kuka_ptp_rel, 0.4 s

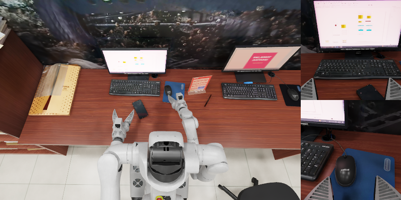R joints -66 -1 -12 -135 -4 -64 1, 542 -111 92, 80 15 -58, 19 -98 1, 76. L joints 127 -3 -8 -164 -4 18 -6, 344 254 219, 93 -1 -36, -1 -100 -1, 119. Camera -140 40 1302, 47 3 -88, 2 -100 -2

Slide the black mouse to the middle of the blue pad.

R: PTP_REL {A1 3.76, A2 0.94, A3 -1.08, A4 4.65, A5 -0.16, A6 -0.41, A7 -0.40}
R: GRIP(78.3)
